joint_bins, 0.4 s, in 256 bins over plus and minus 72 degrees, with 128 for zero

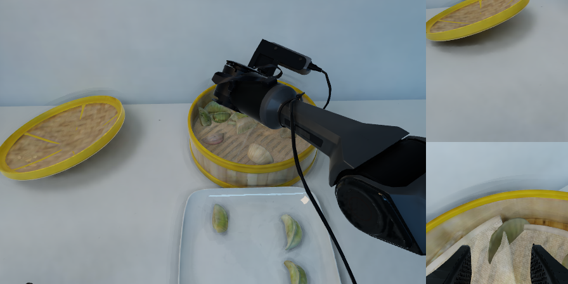R joints 34 147 -129 -52 55 92, 584 -82 79, 72 -29 -63, -50 -85 -18, 41. L joints -2 0 2 -2 24 5, 171 288 133, 93 -3 -37, -7 -99 -8, 99. Camera 15 8 533, 69 2 -72, -1 -100 -4

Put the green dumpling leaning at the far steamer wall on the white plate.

125 138 113 131 128 121 107 128 128 128 128 128 128 255
